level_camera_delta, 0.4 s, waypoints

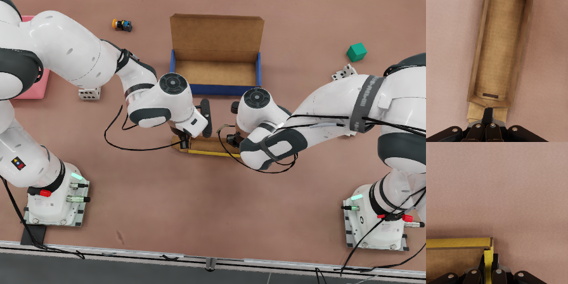R 127 1145 467, 1 100 0, 100 -1 -8, 10. L -78 1115 483, 5 100 -2, 10 -3 -99, 0. Camera 1166, 1 92 39, 100 -2 0

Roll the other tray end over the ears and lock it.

R500500500500500500490 L455484506495424494501
